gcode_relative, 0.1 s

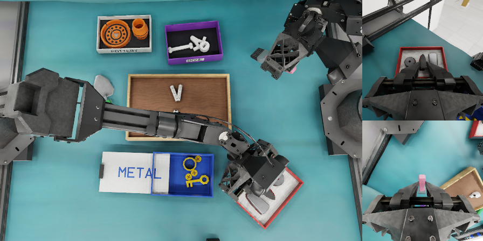R 122 -251 101, -7 -11 -99, -70 71 -3, 19. L -170 -201 26, -57 -58 -58, -71 70 0, 19. Camera -128 -3 673, 20 0 -98, -2 -100 0

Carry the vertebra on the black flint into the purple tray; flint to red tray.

T1 G91 G1 X0.0 Y0.0 Z0.0 A0.0 B0.0 C0.0 S0.0
T2 G91 G1 X0.2 Y-0.1 Z0.4 A-0.2 B0.3 C0.0 S32.4
